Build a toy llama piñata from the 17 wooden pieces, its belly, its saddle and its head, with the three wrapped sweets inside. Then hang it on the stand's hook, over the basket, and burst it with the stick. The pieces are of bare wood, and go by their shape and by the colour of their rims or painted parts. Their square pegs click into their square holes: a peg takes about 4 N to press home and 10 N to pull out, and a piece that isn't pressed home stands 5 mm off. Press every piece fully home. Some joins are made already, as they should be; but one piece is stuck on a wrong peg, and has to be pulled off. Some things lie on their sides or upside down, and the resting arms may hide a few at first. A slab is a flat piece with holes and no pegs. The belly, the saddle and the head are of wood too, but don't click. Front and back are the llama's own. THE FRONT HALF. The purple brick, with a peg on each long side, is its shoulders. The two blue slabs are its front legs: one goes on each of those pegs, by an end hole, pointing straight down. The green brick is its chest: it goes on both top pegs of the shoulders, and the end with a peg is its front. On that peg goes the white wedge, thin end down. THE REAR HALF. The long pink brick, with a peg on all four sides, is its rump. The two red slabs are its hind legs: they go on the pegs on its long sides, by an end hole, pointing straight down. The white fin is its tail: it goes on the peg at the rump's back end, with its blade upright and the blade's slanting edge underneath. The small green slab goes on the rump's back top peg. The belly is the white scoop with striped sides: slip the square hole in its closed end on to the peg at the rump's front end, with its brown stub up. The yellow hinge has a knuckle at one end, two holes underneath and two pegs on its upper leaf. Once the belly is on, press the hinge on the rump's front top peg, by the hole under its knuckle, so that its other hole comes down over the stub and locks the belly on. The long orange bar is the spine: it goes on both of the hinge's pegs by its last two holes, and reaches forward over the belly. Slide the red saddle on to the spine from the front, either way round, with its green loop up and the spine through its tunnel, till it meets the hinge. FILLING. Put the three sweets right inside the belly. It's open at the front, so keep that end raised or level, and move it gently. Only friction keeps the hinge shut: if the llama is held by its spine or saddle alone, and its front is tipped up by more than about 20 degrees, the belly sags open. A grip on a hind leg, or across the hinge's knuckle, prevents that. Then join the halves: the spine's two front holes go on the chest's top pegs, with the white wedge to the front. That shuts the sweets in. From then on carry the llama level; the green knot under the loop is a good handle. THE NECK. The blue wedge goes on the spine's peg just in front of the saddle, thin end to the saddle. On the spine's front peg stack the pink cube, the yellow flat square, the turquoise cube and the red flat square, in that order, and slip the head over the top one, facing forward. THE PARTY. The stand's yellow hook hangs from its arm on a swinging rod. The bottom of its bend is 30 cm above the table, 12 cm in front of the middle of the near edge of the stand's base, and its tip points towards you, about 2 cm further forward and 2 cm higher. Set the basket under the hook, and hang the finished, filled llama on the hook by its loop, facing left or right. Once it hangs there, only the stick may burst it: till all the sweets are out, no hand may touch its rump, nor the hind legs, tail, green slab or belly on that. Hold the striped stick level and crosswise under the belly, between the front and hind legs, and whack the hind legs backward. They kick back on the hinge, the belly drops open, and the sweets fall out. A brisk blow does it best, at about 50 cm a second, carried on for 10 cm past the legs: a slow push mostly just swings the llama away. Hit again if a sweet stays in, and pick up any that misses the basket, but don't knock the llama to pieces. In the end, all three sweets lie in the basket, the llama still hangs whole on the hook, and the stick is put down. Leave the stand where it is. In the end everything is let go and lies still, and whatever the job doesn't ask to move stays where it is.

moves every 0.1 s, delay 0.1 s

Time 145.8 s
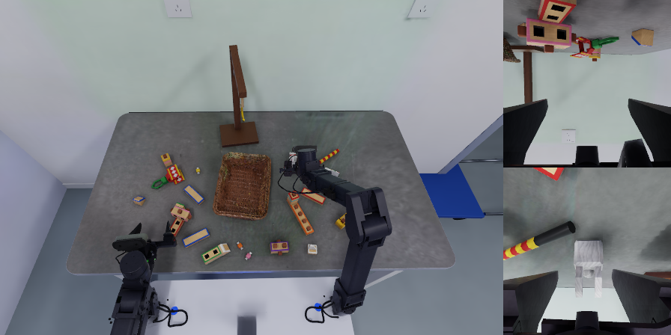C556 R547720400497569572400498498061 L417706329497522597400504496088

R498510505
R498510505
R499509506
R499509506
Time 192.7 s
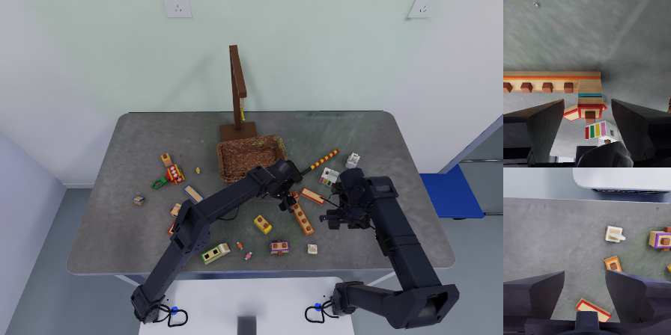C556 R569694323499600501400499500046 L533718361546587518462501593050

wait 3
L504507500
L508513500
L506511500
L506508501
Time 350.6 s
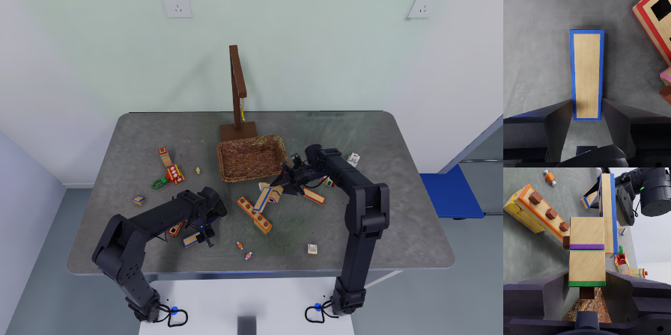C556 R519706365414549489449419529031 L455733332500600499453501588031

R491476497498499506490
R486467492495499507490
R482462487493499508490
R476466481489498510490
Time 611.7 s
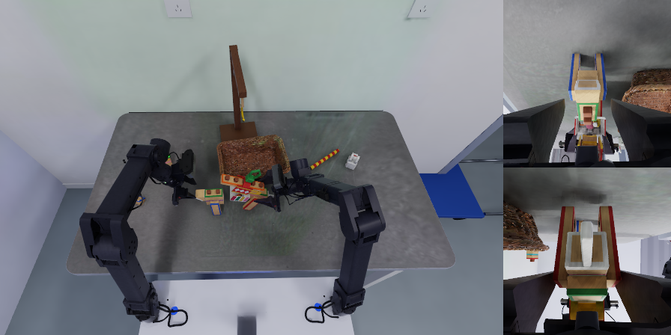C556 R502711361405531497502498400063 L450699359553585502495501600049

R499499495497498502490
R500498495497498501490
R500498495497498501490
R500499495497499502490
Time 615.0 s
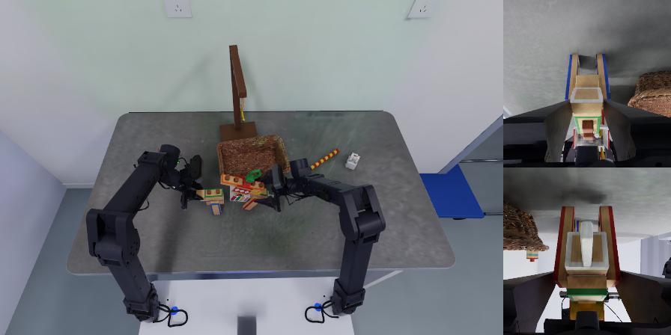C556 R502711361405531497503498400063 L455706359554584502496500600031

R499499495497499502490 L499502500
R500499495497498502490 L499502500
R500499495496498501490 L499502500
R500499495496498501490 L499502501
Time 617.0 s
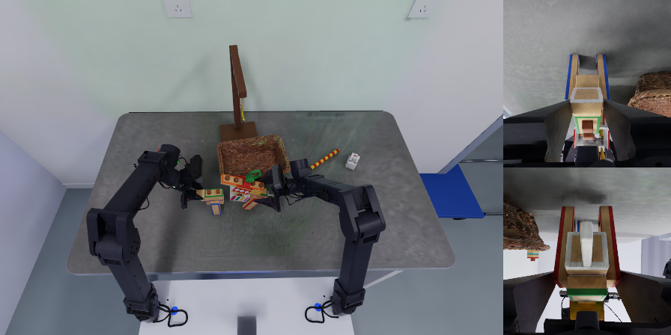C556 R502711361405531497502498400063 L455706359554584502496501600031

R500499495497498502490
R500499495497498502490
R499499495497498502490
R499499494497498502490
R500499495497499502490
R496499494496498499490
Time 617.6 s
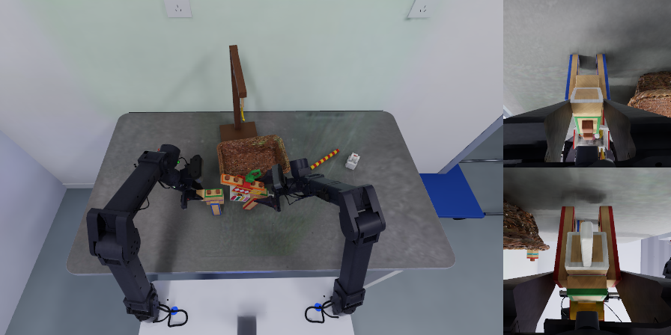C556 R502711361405531497502498400063 L455706359554584502496501600031

R493498492495497496490
R490497491494496494490
R490498490494496494490
R494497492495497491490
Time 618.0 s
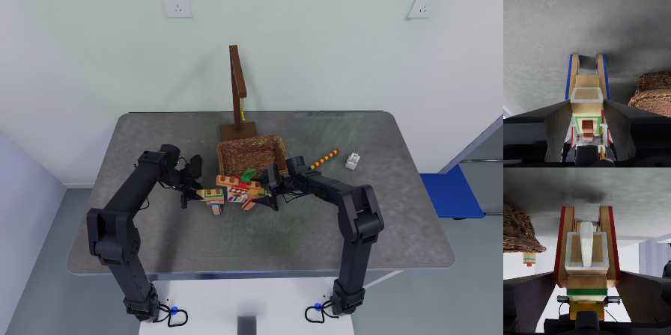C556 R499710360407537495504496400063 L455706359554584502496501600031

R498498493496498488490
R500497494497499486490
R500497493497499486490
R498497493497499486490
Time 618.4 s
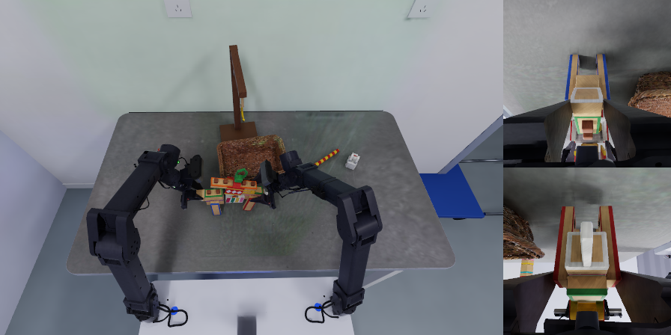C556 R498709360415552494504496400063 L455706359554584502496501600031

R498498493497499486490
R498498493497499486490
R499498493496499486490
R497501492496499491490
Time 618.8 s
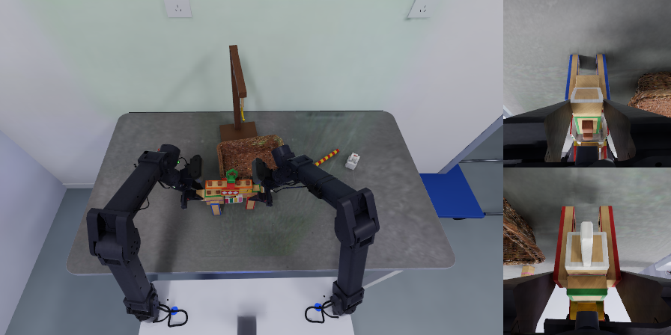C556 R496706360426567496503497400063 L455706359554584502496501600031

R496504491495499496490
R498504493495500499490
R501502495496500500490
R501501495496500501490
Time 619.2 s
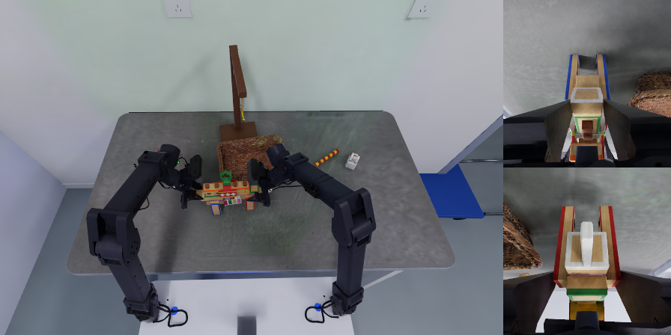C556 R495707359430571495503496400063 L455706359554584502496501600031

R500501495496499501490
R500500495496499501490
R500500494496499501490
R500500494497499501490
R500500494497499501490
R500500494497499501490
R500500495497499501490
R500499495497499501490
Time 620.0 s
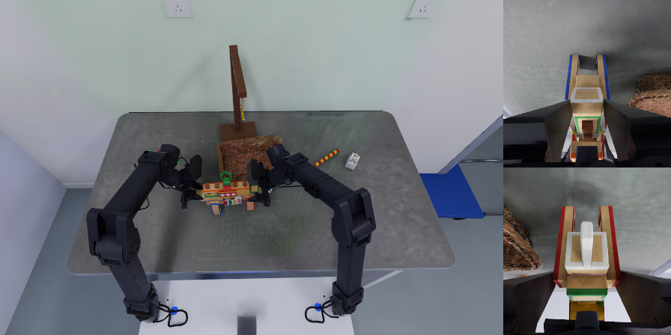C556 R495708359430571495503496400063 L455706359554584502496501600031

R500499495497499501490
R499499495497499501490
R500499495497499501490
R500499495497499501490
R500499495497499501490
R500499495497499501490
R500499495497499501490
R499499495497499501490
R498499496
R498499498
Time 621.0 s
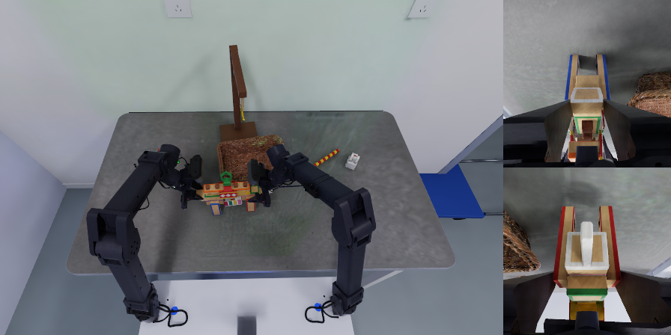C556 R495707358430571494503494400063 L455706359554584502496500600031

R499499498
R499500498
R499500497
R499500498
R499500498
R499500498
R498500498
R498500498
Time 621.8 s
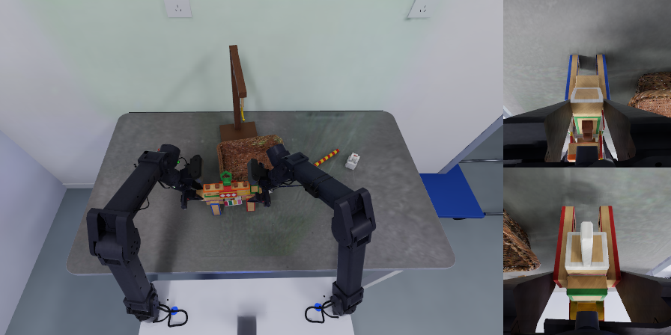C556 R495707358430571493504494400063 L455706359554584502496500600031

R499500498
R499500498
L500500500500500500520
R499500498 L500500500500500500520
L501499500500500499516
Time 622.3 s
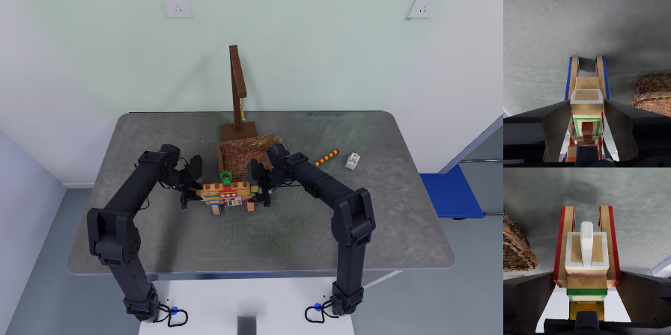C556 R495707358430571493504494400063 L454708359551586501495501600040

L507490500502500494500
L507489500502500494500
L508489500501500494500
L508489500501500494500
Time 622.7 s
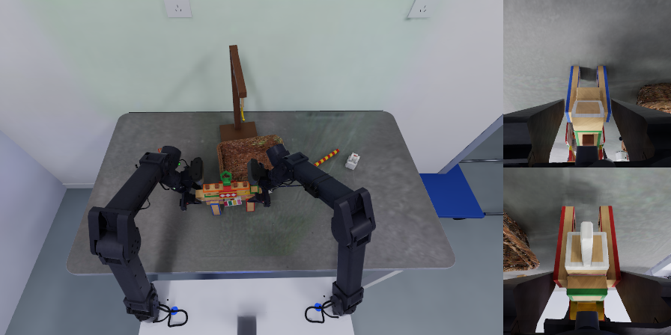C556 R495707358430571493504494400063 L453710359549587501495501600049

L515481500501500494500
L522473500500500494500
L525468499500500494500
L525469497499499495500
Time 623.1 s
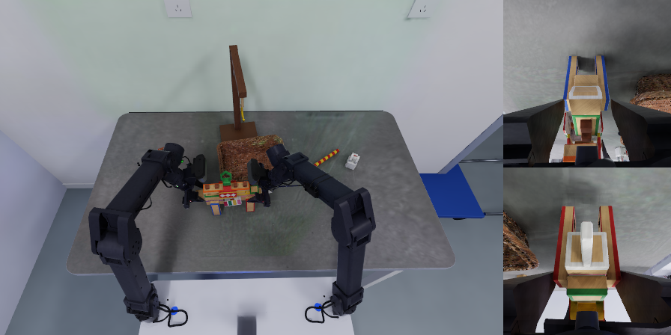C556 R495707358430571492504493400063 L458704359550587502495500600049

L524471497498499495500
L523471497498499495500
L515481497498499496500
L508488497499499496500
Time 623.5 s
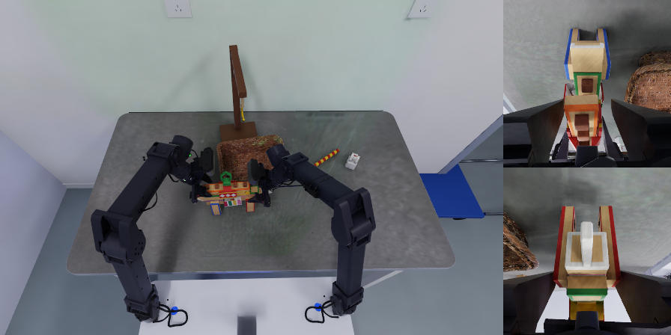C556 R495707358430571492504493400063 L465697359551586501494502600049

L504493498499500496500
L504493499500500496500
L504492499500500496460
L504492499500500496460
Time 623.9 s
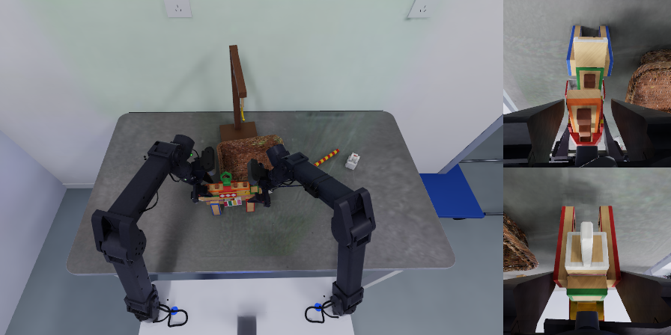C556 R495707358430571492504493400063 L465697359550586501494503600042

L504492499500500496465
L504492500501500496469
L504492500501500496470
L504492500501500496469
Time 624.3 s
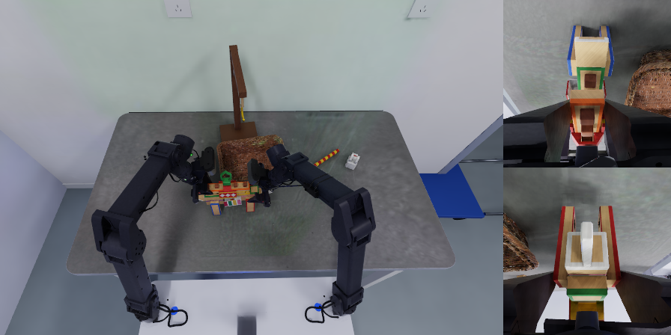C556 R495707358430571492504493400063 L465697359550586501494503600031

L504492500501501496490
L504493500501501496490
L504492500501500496490
L504492500501500496490
L504493500501500496490
L504493500501501496490
L504492500501501496490
L504492500501500496490
L504492500501500496490
L504492500501501496490
L504492500501501496490
L504492500501500496490
L504492500501500496490
R498504502501500501490 L502496501502500497490
R495507503502500502490 L500498502503500498490
R494508504502500503490 L499498503503500499490
R496504504 L500495502503500498490
R498501502 L502493501502500497490
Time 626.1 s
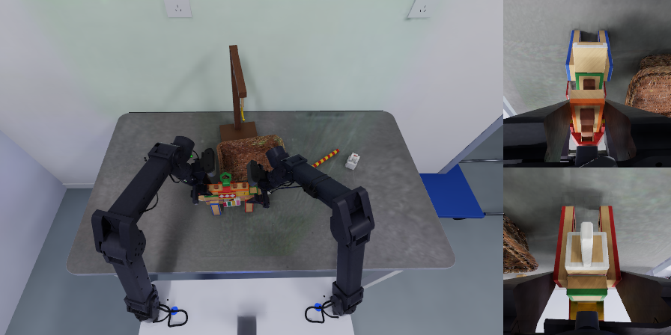C556 R494709359428569493504494400063 L464698359549587502493502600031

R499503502 L503496501501501497490
R499506501 L503499501501501497490
R499508501 L503501501501501496490
R500509501 L504502501501501496490
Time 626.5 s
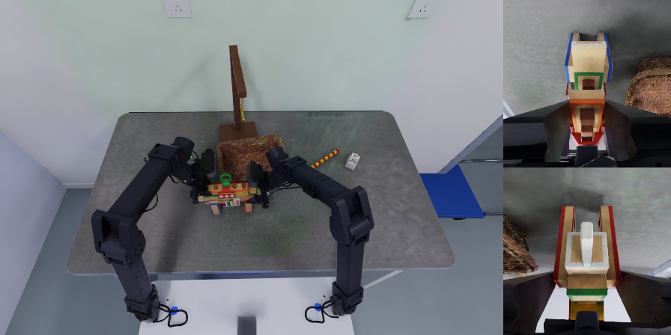C556 R494711359428569493505495400063 L463700359548588502493501600031

R500507502 L504500501502501496490
R500505501 L504498501501500496490
R499504500 L503497500501500497490
R500502500 L503495500
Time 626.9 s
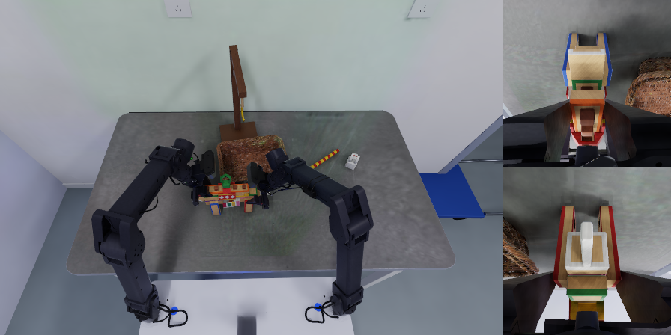C556 R494713359427568493505496400063 L464701359549587503493501600031

L503495501501501497490
L503494501501501497490
L503494500501501497490
L503494500501501497490
L503494500501501497490
L503494501501501497490
L503494501501501497490
L503494500501501497490
L504494500501501497490
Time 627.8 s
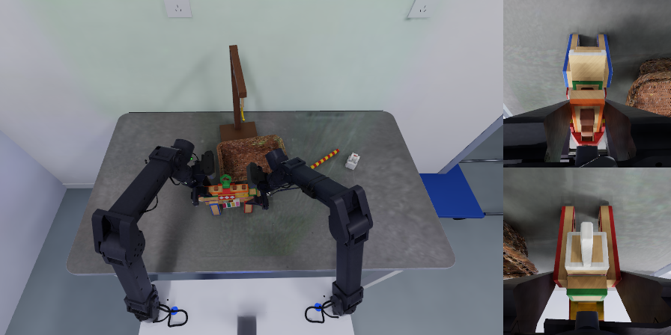C556 R493713359427568493505495400063 L463701359549587503493501600031

L504494501501501497490
L504494501501501497490
L504494500501501497490
L504495500501501497490
L504495500501501497490
L504494500501501497490
L504494500501501497490
L504495500501501497490
L504495500501501497490
L504494500501501497490
L504494500501501497490
R499506500500500499490 L499506498499500499490
R498510500500499498490 L494518496497499501490
R498508501 L494514496497499501490
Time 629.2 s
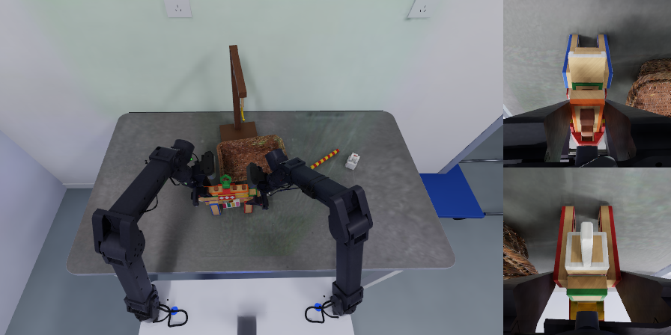C556 R493714359428569494504495400063 L463702359550587503493501600031

R498508499 L491518494496499504490
R498509499 L488526492494499507490
R498509499 L488525492493499508490
R498510499 L488524493494499509490
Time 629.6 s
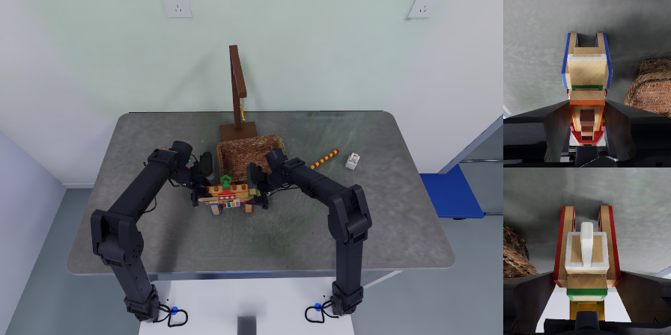C556 R493714360428569494504495400063 L463703359552585504492500600031

R498510499 L488524493494499509490
R498510499 L488524493495499509490
R498510499 L488524493495499509490
R498510499 L491519495496499507490
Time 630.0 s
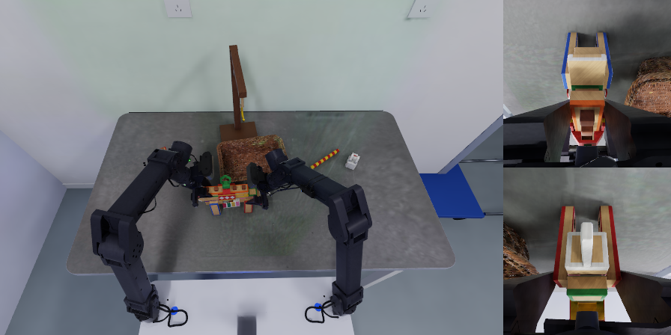C556 R494714360428569493504495400063 L463703359553585504492500600031

R498509499 L493514497497499506490
R498509499 L494511498497500505490
R498509499 L495511497497500504490
R498509499 L497509497498500503490
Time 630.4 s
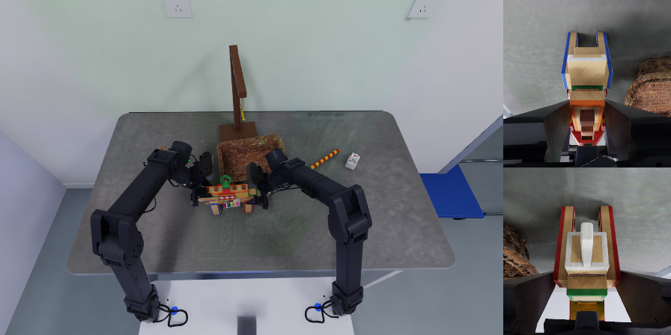C556 R494714360428569493504495400063 L463703359553585504492500600031

R498508499 L498506498499500503490
R498508499 L499504499499500502490
R498508499 L500502500500500501490
R498508499 L500502500
R498508499 L500502499
R498507499 L500502500
R498507499 L500502500
R498508499 L500503500
R498508499 L500503500
R498507499 L500502500
R498507499 L500503500
R498508499 L500503500
R498508499 L500502500
R498507499 L500502500
R498508499 L500503500
R498508499 L500503500
R498507499 L500502500
R500504499500499497490 L496508497497499502490
R501501499499498495490 L493514494494498503490
R501504498499498495490 L490522491492498506490
R501507498500499497490 L487529489491498508490
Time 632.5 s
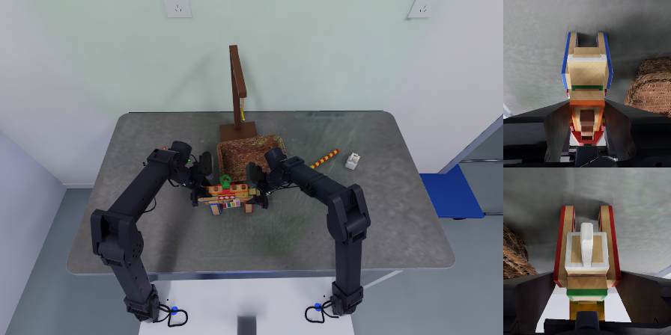C556 R493714360429570492505494400063 L463703359553585504492501600031

R500507498 L487528490492498509490
R499507499 L486527491493498510490
R499507499 L486527491493498510490
R499507499 L486527491493499511490
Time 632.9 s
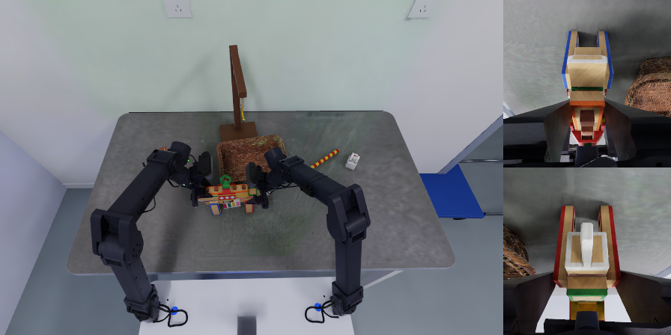C556 R494714360430571492505494400063 L463703359555583504492501600031

R499507499 L486526491493499511490
R499507499 L489520493495499509490
R499506499 L491515495496499507490
R499506499 L493512496497499506490
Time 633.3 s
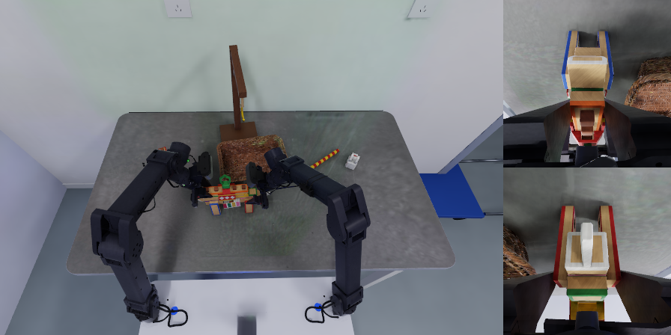C556 R494714360430571492505494400063 L463703359556583503491502600031

R499506499 L494511496497499505490
R499506499 L496509496498499504490
R499505499 L497506497498499503490
R499505499 L498504498499500502490
R499505498 L500502499
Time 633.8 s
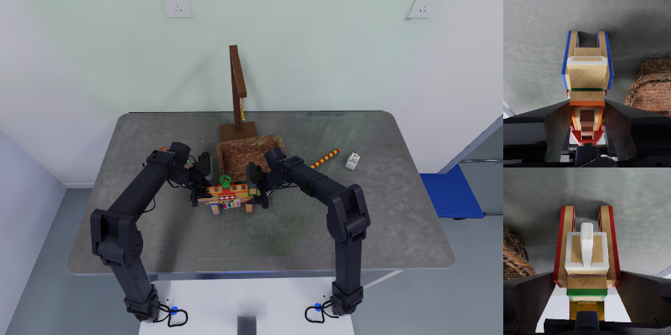C556 R494714360430571492505494400063 L463703359556583504491501600031

R499505499 L501500499500500501490
R499505499
R499505498
R499505498
R499505499
R499505499
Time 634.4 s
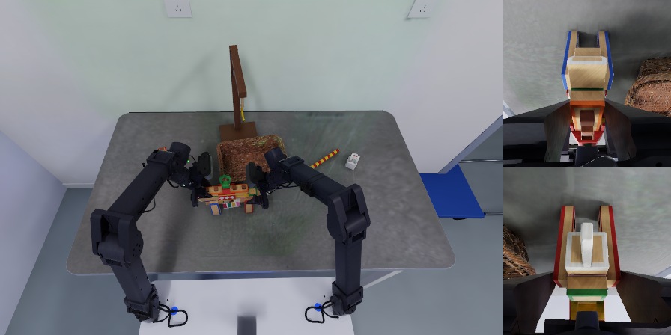C556 R494714360430571492505494400063 L463703359555583504491502600031

R499505499
R499505499
R499505499
R499505499
R500505499
R500505499
R499505499
R499505499
R499505499500499499516 L500501500499500500516
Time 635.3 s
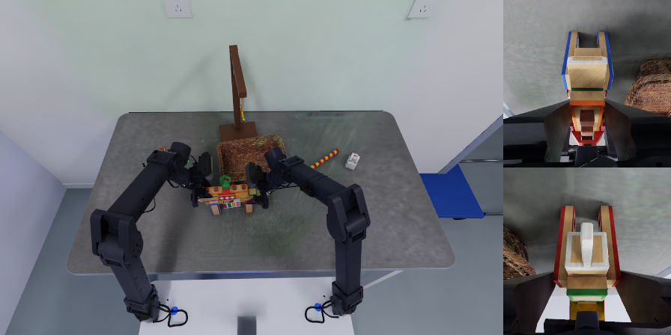C556 R494714360430571492505494400063 L463703359555584504491501600031

R500505499500499499516 L500500500499500500516
R500505499500499499513 L500500500500500499513
R502499500 L500496502
R502498501 L500494503
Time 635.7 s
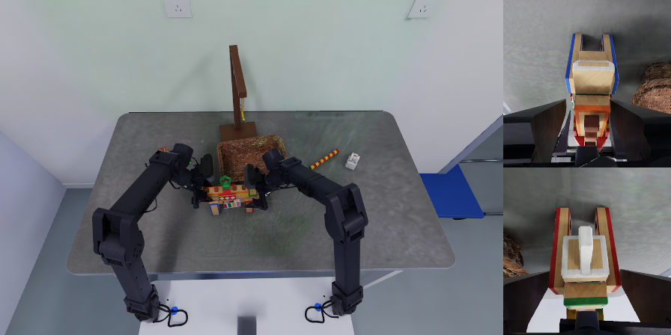C556 R493716359431571491506493400077 L464705358553585501492503600045

R502498501 L500493504502499498500
R502498501 L500493504
R509491502 L493482504
R516484504 L486470504501499497500
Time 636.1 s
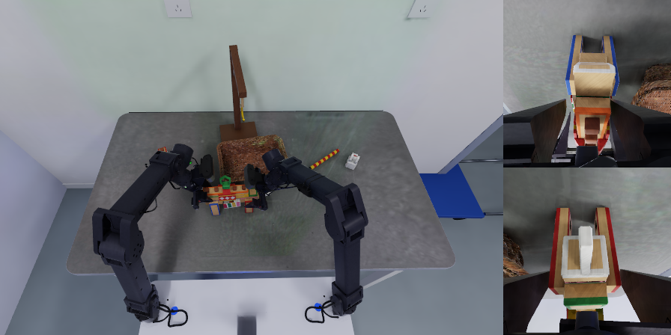C556 R493716359431572490506493400077 L463705358553585502492503600045

R522476504 L474471507502495496500
R525472502 L468478509502491495500
R518479499 L477485508502492496500
R509489498 L478492510502491495500
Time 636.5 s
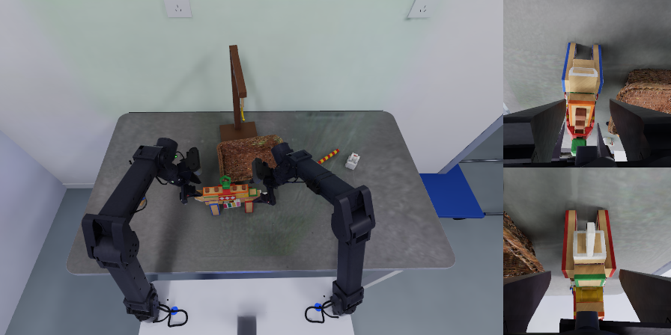C556 R500708361431572492505494400077 L453698360552585507483502599045

R502496497 L473498513502487494500
R500496498 L473499515503487495500
R500496498 L474498514504486495500
R500496498 L471498514505485494500
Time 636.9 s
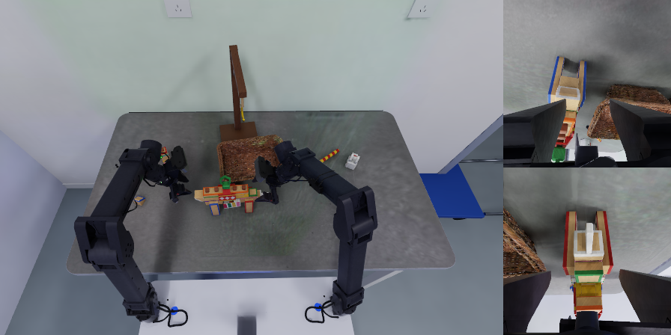C556 R502707361431572492506494400077 L442701363552584515469503595045

R500496499 L473497513504486494500
R500496499 L472497512505487495500
R500496498 L470497510505486494500
R500496498 L471497510505487495500
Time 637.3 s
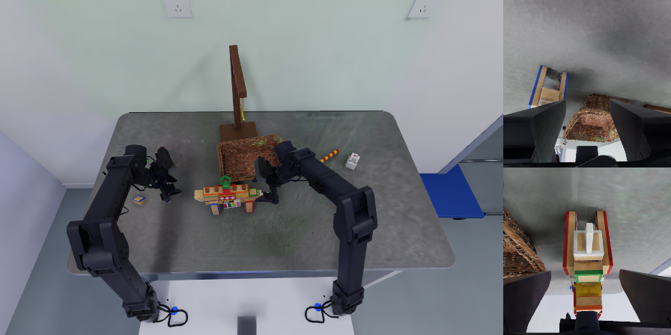C556 R502707361431572492506494400077 L431703365550582526452502588045

R500496499 L471497509505487495500
R500496499 L469498507506486495500
R500496498 L470497506506487495500
R500496499 L470497505506487496500
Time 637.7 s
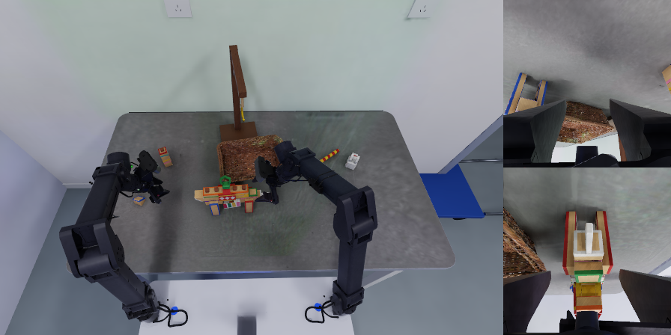C556 R502707361431572492506494400077 L418706366546581536437501578045

R500496499 L468498504506486495500
R500496498 L470497504506487496500
R500496499 L470498502507487496500
R500496499 L468499500507486496500
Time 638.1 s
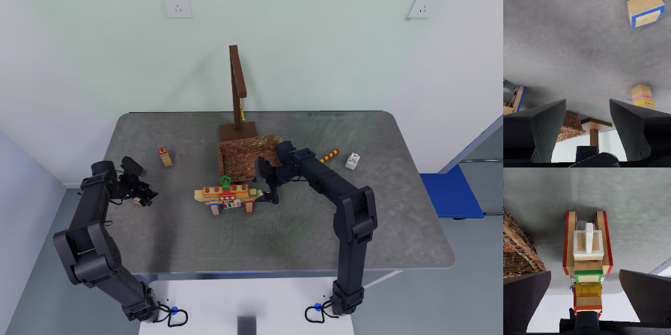C556 R502707361431572492506494400077 L407710364541579546424501565045

R500496499 L469499500507487496500
R500496499 L470502499507488497500
R500496499 L471504497507488497500
R500497499 L471504497507488497500
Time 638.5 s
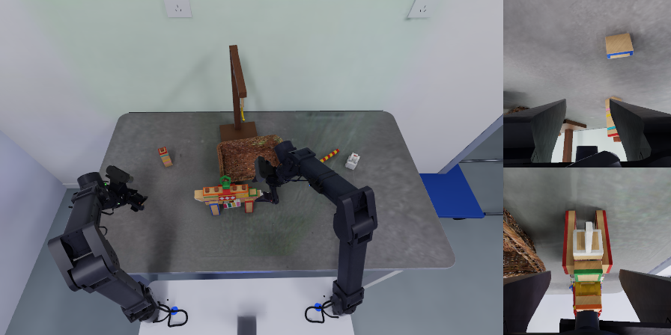C556 R502707360431572491506493400077 L395714361534576555414502551045

R500498499 L481498501507492498500
L487499503507495499500
L490502503506496499500
L490503503505496499500
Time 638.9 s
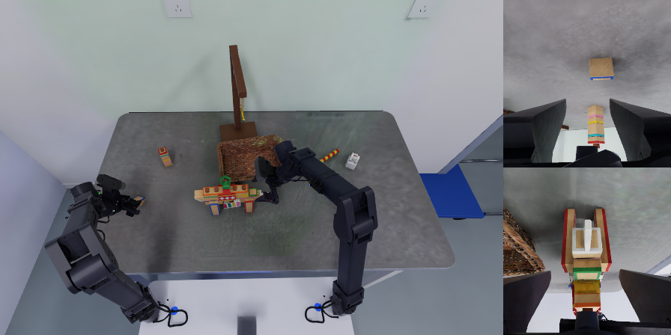C556 R502707360431572491506493400077 L389719358528575561409501541045

L491502503505497499500
L492501503505498499500
L493499503505498499500
L494498504505498499500
